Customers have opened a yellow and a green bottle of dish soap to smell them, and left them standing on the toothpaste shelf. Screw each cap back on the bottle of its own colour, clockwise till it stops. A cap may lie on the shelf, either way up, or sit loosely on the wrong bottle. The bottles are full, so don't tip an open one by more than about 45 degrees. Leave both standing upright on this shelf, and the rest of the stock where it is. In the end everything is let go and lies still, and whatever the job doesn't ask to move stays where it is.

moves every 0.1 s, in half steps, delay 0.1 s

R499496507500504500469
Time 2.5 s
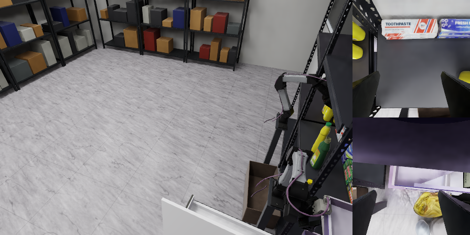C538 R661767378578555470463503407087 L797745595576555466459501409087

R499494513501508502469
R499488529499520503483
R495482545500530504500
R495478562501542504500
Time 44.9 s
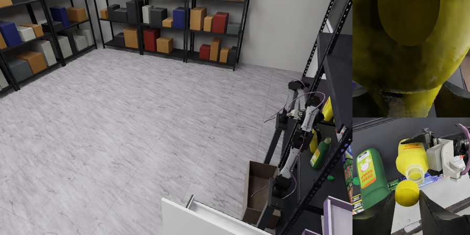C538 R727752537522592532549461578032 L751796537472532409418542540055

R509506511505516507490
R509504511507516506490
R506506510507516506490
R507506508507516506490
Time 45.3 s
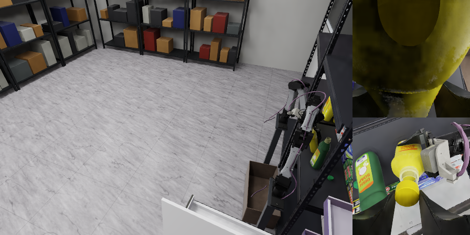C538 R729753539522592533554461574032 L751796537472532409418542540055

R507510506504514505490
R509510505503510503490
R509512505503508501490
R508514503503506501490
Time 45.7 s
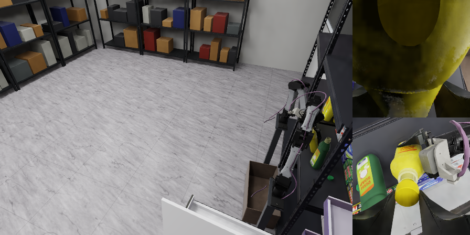C538 R730754540522592533557460572032 L751796537472532409418542540055

R506522500500506504490
R505520496499504503490
R506508498
R503506497
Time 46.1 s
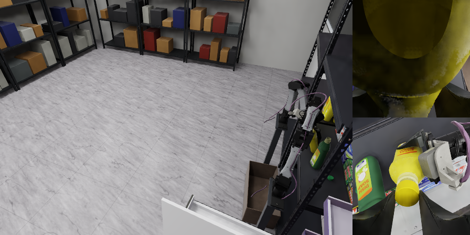C538 R732758541522592532559462571032 L752796537473532409418542539055

R503504497
R501504497
R503508497
R507512495
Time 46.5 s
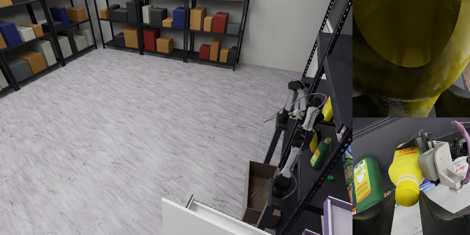C538 R732758541522592533559461571032 L752796537473532409418542539054

R507514495
R507516495
R507520495
R500500500500500500490
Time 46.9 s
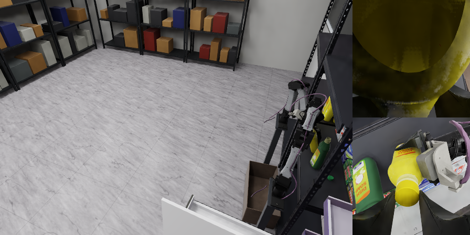C538 R732758541523591534558459570032 L752796537474532409418542539054

hold
hold
hold
R505506502503508501490
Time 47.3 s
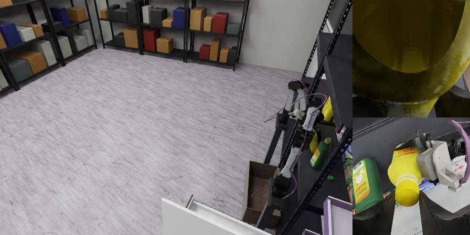C538 R732758541523591534558459570032 L752796537474532409418542539054

R510512503505516502490
R512518502510528504490
R514522503515538505490
R512524497511534506490
R510524498513536506490
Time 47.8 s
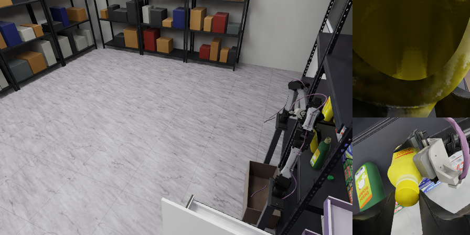C538 R733758542526589537566456560032 L752796537473532409418542539054

R510522498517540506490
R510522498520546507490
R510520498520550507490
R509520496522552506490
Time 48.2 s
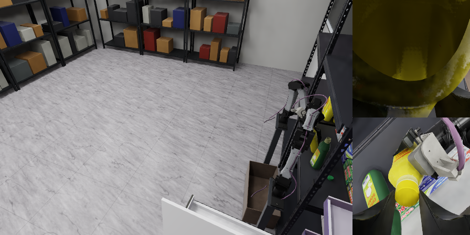C538 R734759542531585542578452540032 L752796537474532409418542539054

R509520496522554506490
R509520496522554506490
R509520496522554506490
R509520496524556505490
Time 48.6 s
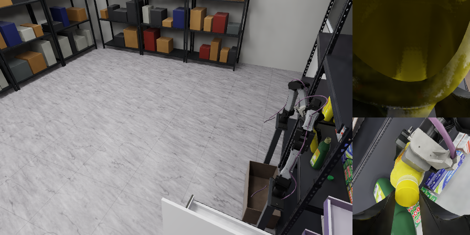C538 R734758543538581545585451518032 L752796537474532409418542539054

R509520496524556505490
R509520494522558506490
R509520494522558506490
R509520494524558505490
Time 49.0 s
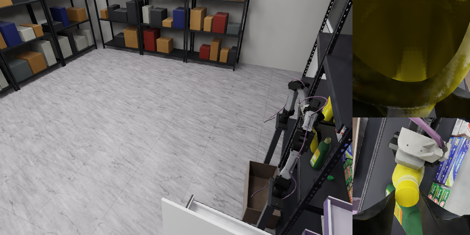C538 R735758543546576545587452491032 L752796537474532409418542539054

R509520494524558505490
R509520494526558505490
R509520494526558505490
R508520493526560505490
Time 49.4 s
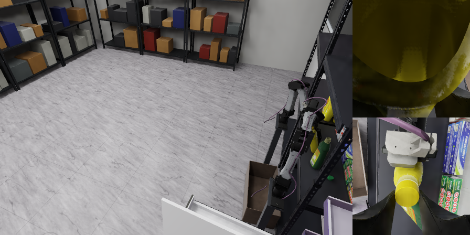C538 R735758543555572543583457466032 L752796537474532409418542539054

R508520493526560505490 L497500497
R508520493528562506490
R500500500500500500490
R500500500500500500490
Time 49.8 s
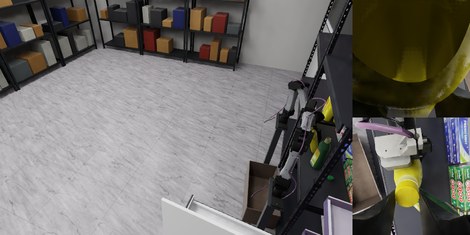C538 R735758543562569538575462446032 L752796537473532409418542539054

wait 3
R504502500502508499490
R506506500504516500490
R507508501512528502490
R509510501518542501490
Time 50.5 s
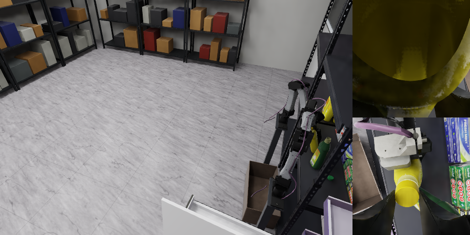C538 R735758542562569538575462446032 L752796537473532409418542539054

R511510500525552503490
R513510499529560503490
R513510499532564504490
R513510499534564504490
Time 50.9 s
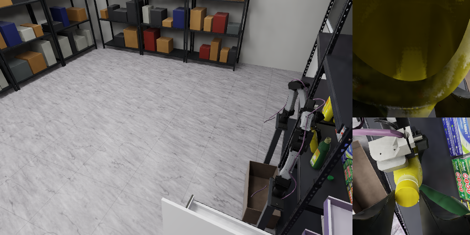C538 R735758542566567533567467433032 L752796537473532409418543539054

R514508498536566503490
R514508498538568502490
R514508498538568502490
R516506498537568500490
